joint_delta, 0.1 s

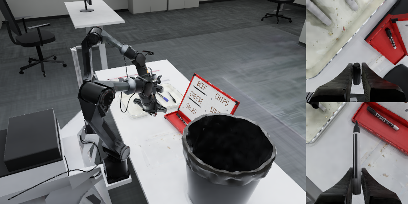R joints 32 69 -42 7 39 -11, 225 -125 155, 34 29 -90, 64 -77 -1, 12. L joints -19 95 -55 -45 42 -41, 296 71 109, 12 -53 -84, 71 -55 44, 14. Camera -132 -993 840, 32 77 -55, 92 -38 -1

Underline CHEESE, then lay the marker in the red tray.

R641476553438445611488 L456516474516475448486
